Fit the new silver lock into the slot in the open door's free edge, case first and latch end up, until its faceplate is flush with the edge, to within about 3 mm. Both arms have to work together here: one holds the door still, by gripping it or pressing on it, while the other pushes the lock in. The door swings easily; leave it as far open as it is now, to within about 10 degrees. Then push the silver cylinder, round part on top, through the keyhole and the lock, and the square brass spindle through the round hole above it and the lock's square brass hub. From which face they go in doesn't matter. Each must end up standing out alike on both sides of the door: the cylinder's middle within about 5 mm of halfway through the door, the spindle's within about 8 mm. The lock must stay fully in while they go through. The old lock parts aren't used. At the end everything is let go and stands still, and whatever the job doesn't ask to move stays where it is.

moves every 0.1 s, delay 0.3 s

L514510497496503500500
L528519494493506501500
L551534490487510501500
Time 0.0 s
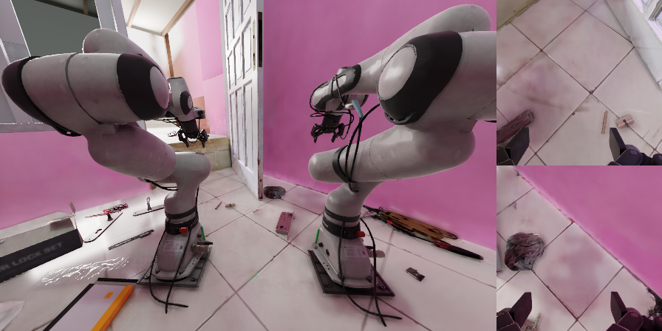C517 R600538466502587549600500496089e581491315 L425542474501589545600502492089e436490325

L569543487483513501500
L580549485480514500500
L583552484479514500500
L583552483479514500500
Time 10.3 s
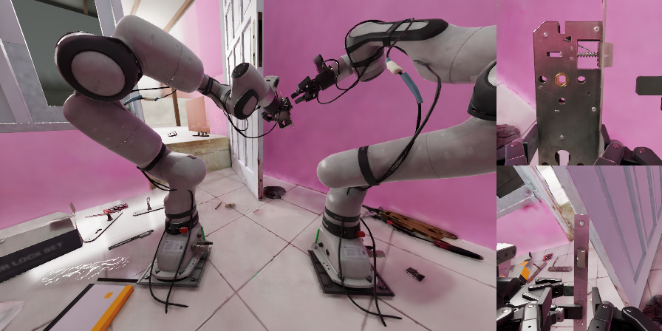C517 R555483460420549535557541572050e627497327 L544503463557543570580452464068e422475344

R496499504 L495486505504500499490
R497499504 L496488504504500499490
R498500503 L498492502
L500497500
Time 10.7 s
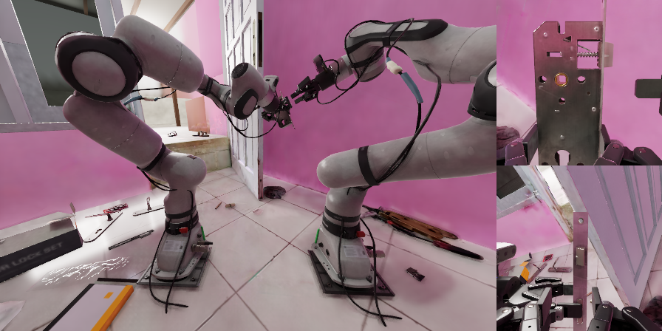C517 R554482461420548536557540572050e627497328 L544501464557542571580452464068e422475343

hold
L501502499
hold
hold
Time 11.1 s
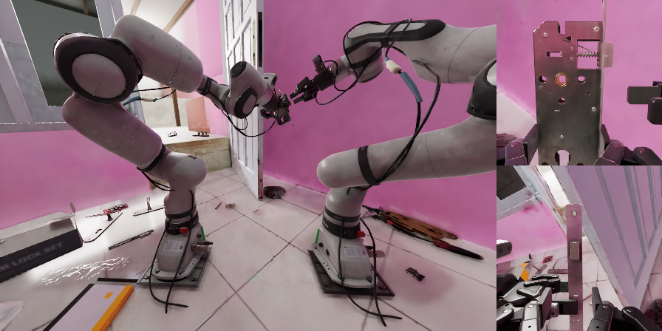C517 R553482461420548536556540572050e627496328 L543499464557539572580452463068e422475342

hold
R499502501
R496505502501501500500
R494506503
R492508503
R491509503501500500500
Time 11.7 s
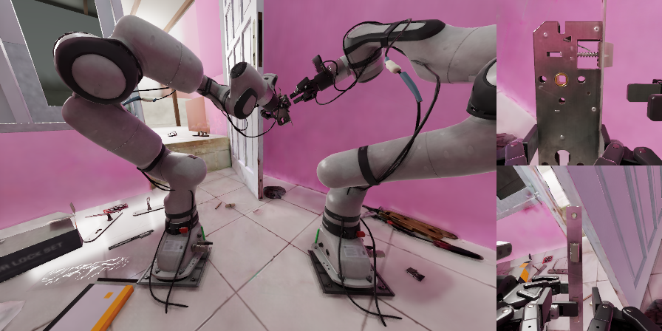C517 R553482462420548536557540572050e627496328 L543499464557539572580453463068e422476342

R492508503
R491508504
R491508504
R491506504
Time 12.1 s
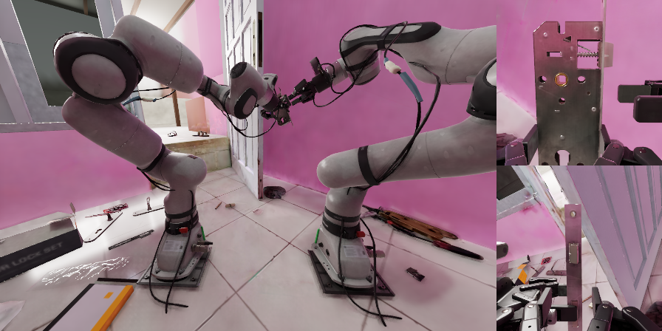C517 R551485463420547537557539572050e627496328 L543499464557539572580453463068e422476342

R490505503
R490504503
R489504503
R491503502
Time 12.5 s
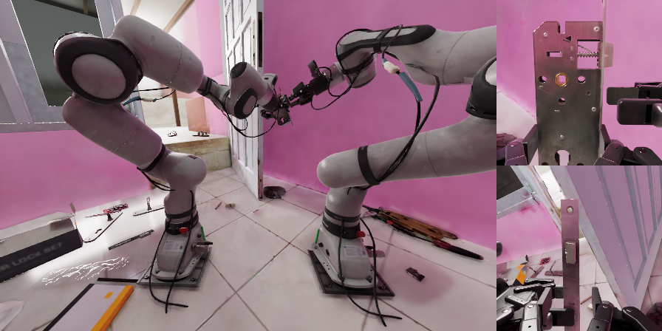C517 R549487464420547538557539572050e626495328 L543499464557539572580453463068e422476342

R492502502
R492501501
R493500500
R494499500
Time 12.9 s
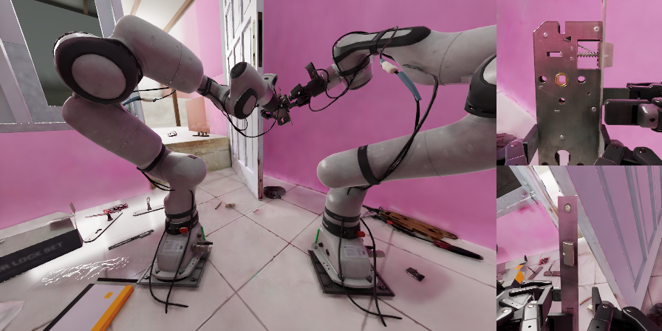C517 R547489465421548538558539572050e626494329 L543499464557539572580453463068e422476342

R495499499
R496498499
R496498499501499500460
R496498499501499500460
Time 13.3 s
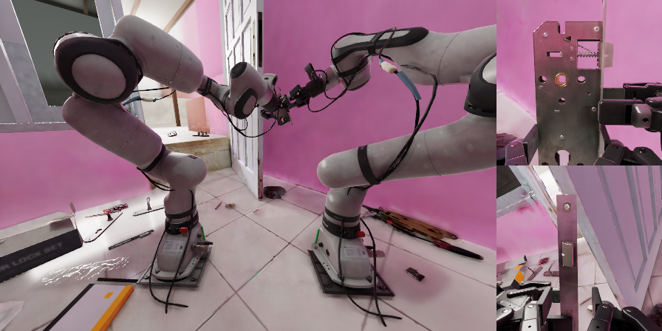C517 R546489465421548538558539572050e626494329 L543499464557539572580453463068e422476342

R496499499501499500460
R498499499501499500462
R499500499500499500471
R500500499500499500479
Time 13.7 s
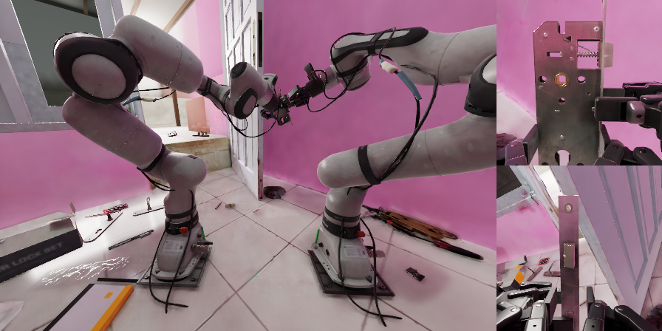C517 R546489465421547538557538573028e626494329 L543499464557539572580453463068e422476342

R500500499500499500479
R500500499500499500479
hold
hold
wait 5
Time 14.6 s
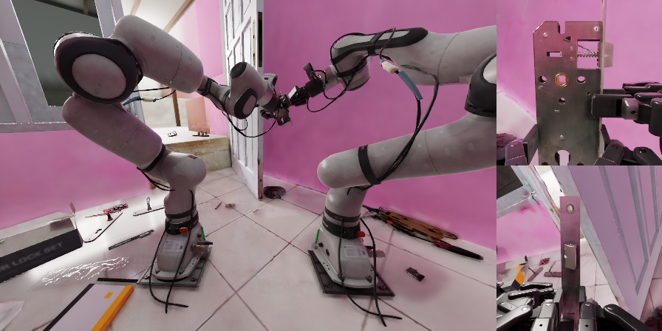C517 R545489466420547538557538573021e627494330 L543499464557539572580452463068e422476342

hold
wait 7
L501500500499500500521
L501500500499500500521
L501500500499500500521
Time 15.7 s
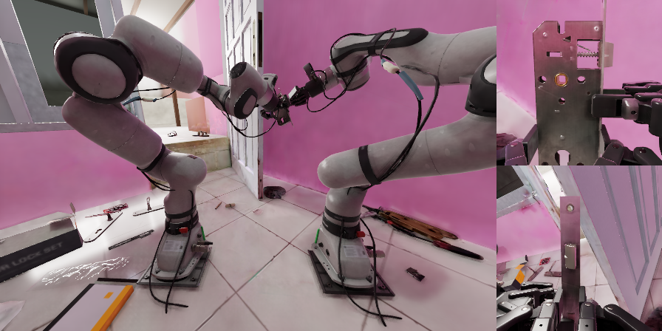C517 R545489465420547538557538573021e627494330 L543499464557539572580452463068e422475342

R501498500 L500503500499499501515
R502496502 L499507501499499502506
R503495502 L498510501
R503495502 L498510501
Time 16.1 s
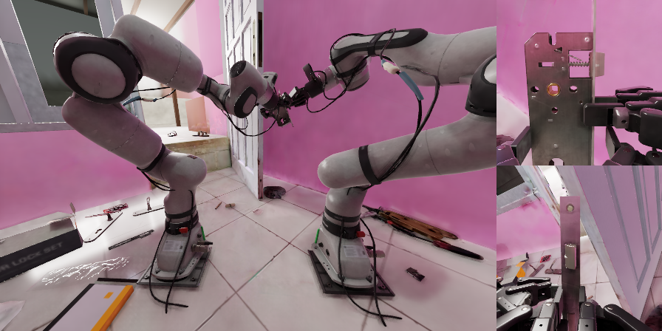C517 R545490465420548536556538574021e627494330 L544497464558538572579451462089e422475342

R503495502 L498509501
R503495502 L498507500
R503495503 L498504500
R502496503 L497502500
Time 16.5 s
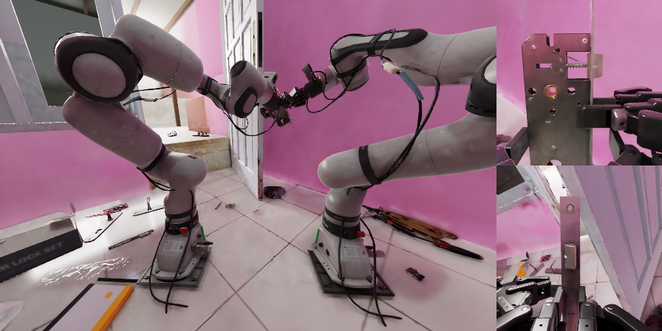C517 R545490464420548536556538574021e627494330 L544498464558539572579452463089e422475343

R501497502 L497501501
R500498502 L490495493
R499499502 L483490484
R499499501 L473483471
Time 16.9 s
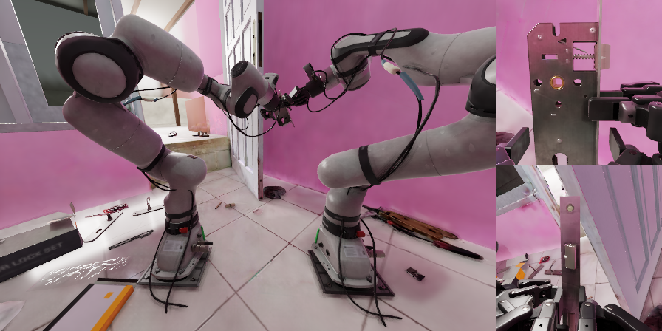C517 R546489465420548537557537574021e627495330 L544499464557540571580452463089e422476342

L465478458501500500500
L472487456508500505500
L481499459516500510500
L496518469525499518491
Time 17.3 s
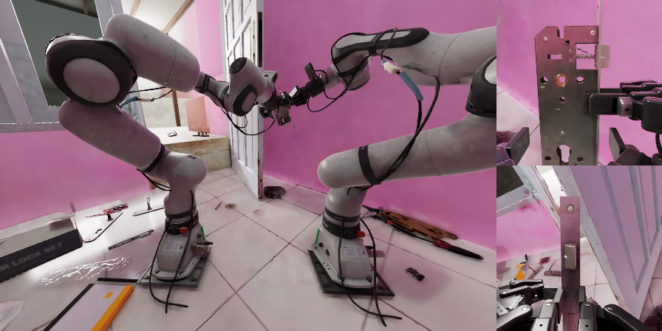C517 R546489465420547537557538573021e627495330 L540496459556541572581454464089e419480337

L507531479532498524491
R494488500504504500490 L506534496531492524488
R490475500508507499490 L504531508529488522500
R483456498513512498490 L493525525522481516500
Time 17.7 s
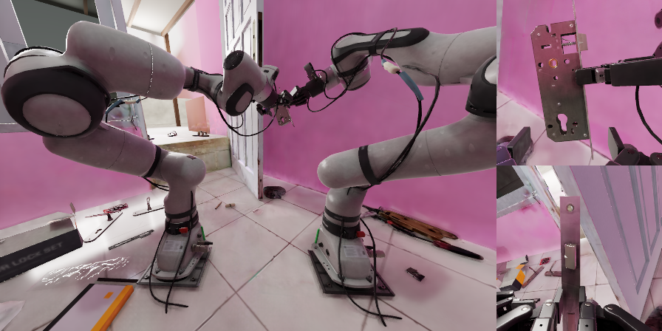C517 R546488465420547537557538573021e627494329 L539499447551535579586474456079e417492326

R479443496517516497490 L484519535516476511500
R479434495520519497490 L472515550508467505500
R480431495522521498490 L467511557502461501500
R482432497522522498490 L466509562498459498500
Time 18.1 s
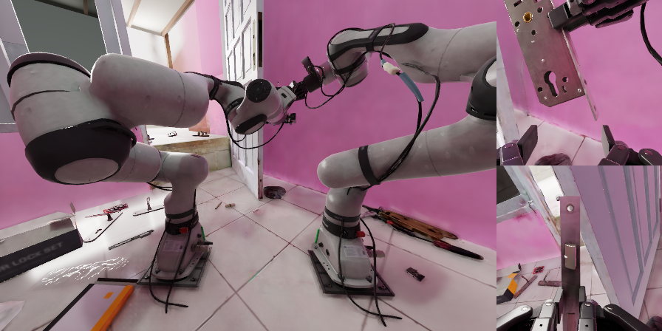C517 R541478466425543550564530571021e623494327 L539512452531526592595502468074e435504316

R484433498522523499490 L469509565496458495500
R485433500523524500490 L476507562496466495500
R487432502523526500490 L483506557496474495500
R488433506522525500490 L491503549497485495500
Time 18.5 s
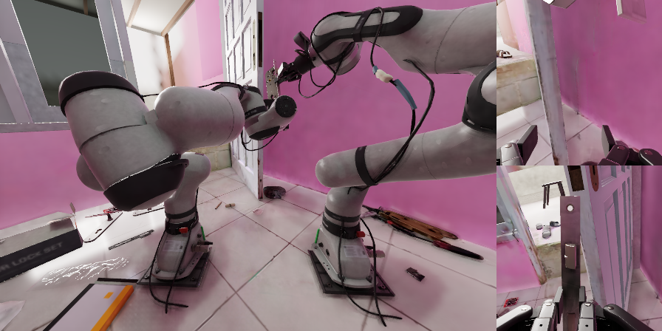C517 R532456463438529573578515561021e612494320 L524519470489526596599505510074e457511316

R490435510520523500490 L496501542497493495500
R493438518515519499490 L500499534497499496500
R496441524511515499490 L504498529498502496500
R499447527507509499490 L507497524499503496500
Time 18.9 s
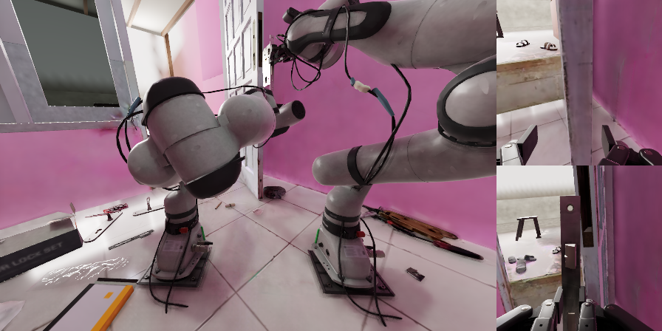C517 R526437461455508589590506544021e595494314 L515521488466528590594504534074e477511325

R500452529504506499490 L509497521499504497500
R501460527502503498490 L510496516499504498500
R502466524502503498490 L512496513499504498500
R503475520501503497490 L513495509500504498500
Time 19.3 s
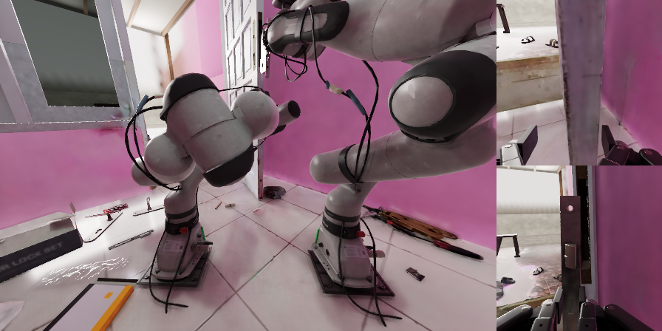C517 R523423465465501594594503535021e581490316 L512522495465530589593502536074e482509331

R505480516501503497490 L514495506500505499500
R507486512501503497490 L514495504500504499460
R508490509501503497490 L513495504500504499460
R509493507501503497490 L513495504500504499460
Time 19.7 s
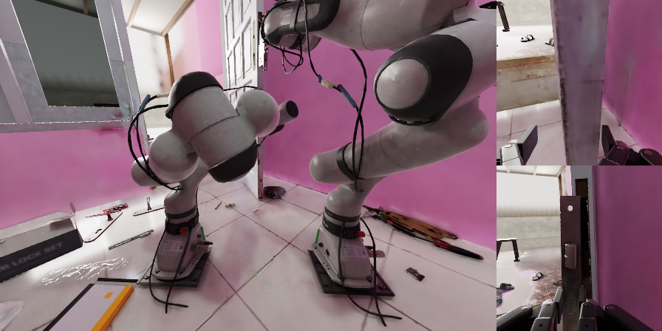C517 R521416469465500594593504535021e579485321 L512522497465530589593502536074e483508332

R509494506501504497490 L512494504500504499460
R509495506501504497490 L508495504499503499460
R509495506501504497490 L505496503499502499460
R508495506500503498490 L503497503499501499460
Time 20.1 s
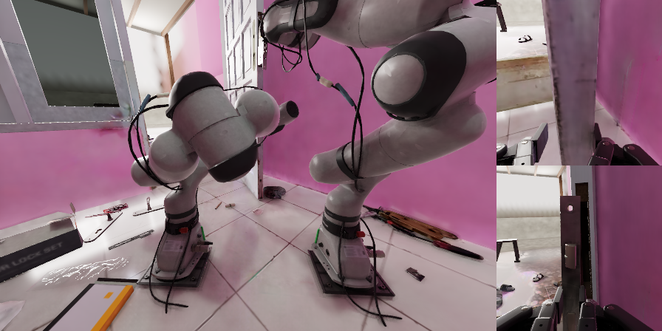C517 R521415470464499593593504536021e579484322 L514521497467530590594501534044e483508333

R506497505 L502497503499501499460
R503498503 L502497502499501500460
L501497502
L501497502
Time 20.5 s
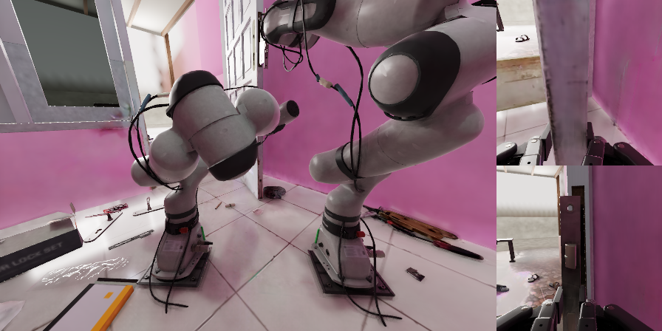C517 R523414471467499594594501533021e578483323 L515521498468530590594501534040e483507333

R500502499 L500497502
R500502498 L500497502
R500502499 L499497502
L499497502
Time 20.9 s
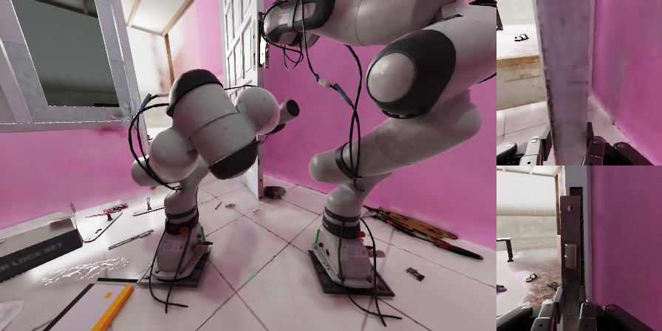C517 R523413472468500595595501532021e578483323 L515521498468531590594501533040e483506333

L499497501
L499497501
L499497501
L499497501
L499497501
L498497501
R500497500501500500490 L498497501
R500493502502500500490 L498497501
R501490503503500500490 L498497501
R501486505504500500490 L498497501
R501484507505500500490 L498497501
R500482509505500500490 L498497501
R500481511506500500490 L498497501
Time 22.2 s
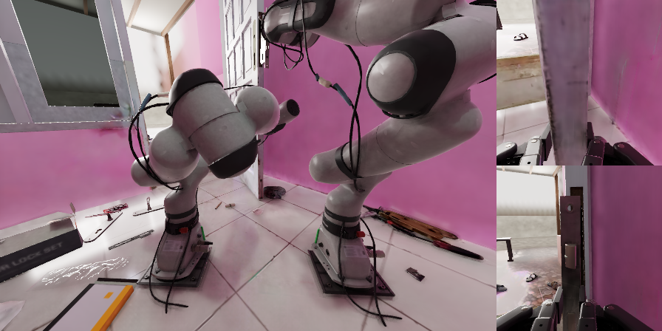C517 R524413471468500595595501532021e578483323 L515521498468531590594501533040e483506333

R499480512506500500490 L498497501
R500480512506500499490 L498497501
R498481514506500499490 L498497501
R497482515505500499490 L498497501
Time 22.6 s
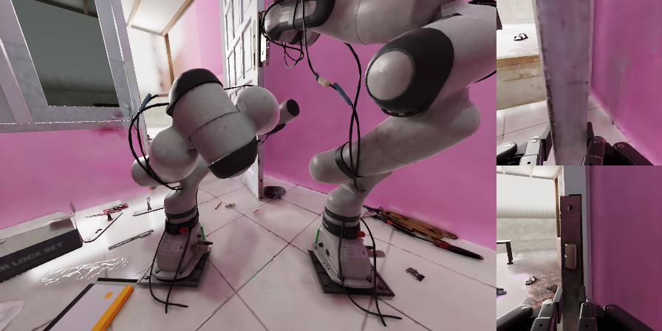C517 R524410472468497595595501532021e578482325 L515521498468531590594501533040e483506333

R497483516505500499490 L498497501
R497486513505500499490 L498497501
R498487511504500498490 L498497501
R499489508504500498490 L498497501
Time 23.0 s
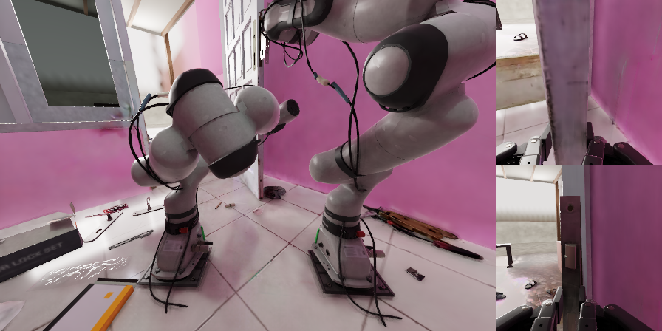C517 R524407474467496594594502533021e578480327 L515521498468531590594501533040e483506333

R499490506504500498490 L498497501
R499491505504500499490 L498497501
R499492505504500499490 L498497501
R499494505503500499490 L498497501
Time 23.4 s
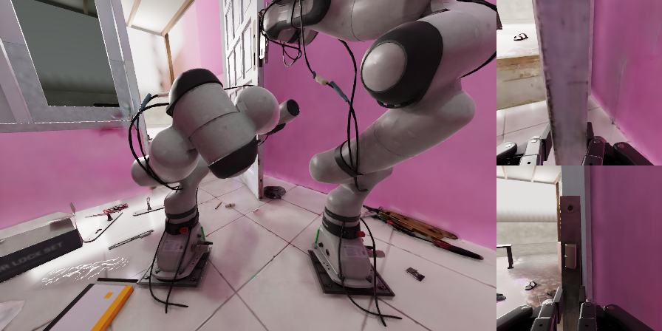C517 R523406476467495594594501533021e578478329 L515521498468531590594501533040e483506333

R499496504 L498497501
R499498502 L498497501
R499499500 L498497501
R499499499 L498497501
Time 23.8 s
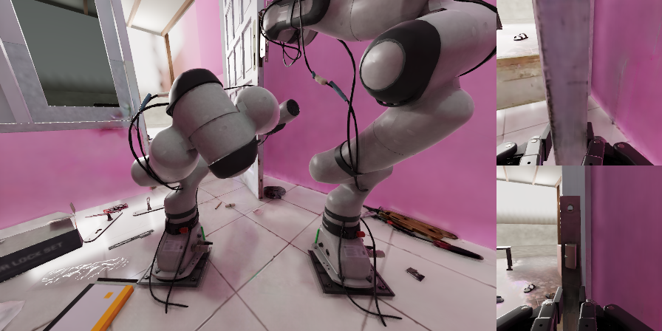C517 R524404477467493594594499533021e578478330 L515521498468531590594501533040e483506333

R499500498 L498497501
R499501498 L498497501
R498501502 L498497501
R497501505 L498497501
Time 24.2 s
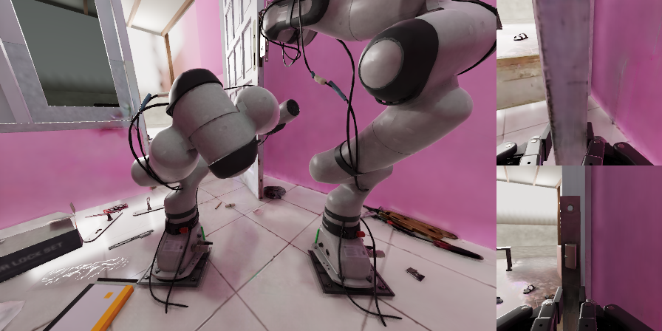C517 R523404477467493594594499533021e578477330 L515521498468531590594501533040e483506333

R497501508 L498497501
R497500511 L498497501
R497500512 L498497501
R498499513 L498497501
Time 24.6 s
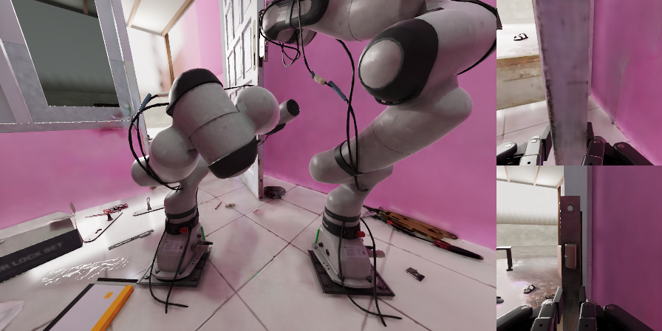C517 R523404478467493594594499533021e578477331 L515521498468531590594501533040e483506333

R498498513 L498497501
R497499513 L498497501
R497502515 L498497501
R497505516 L498497501
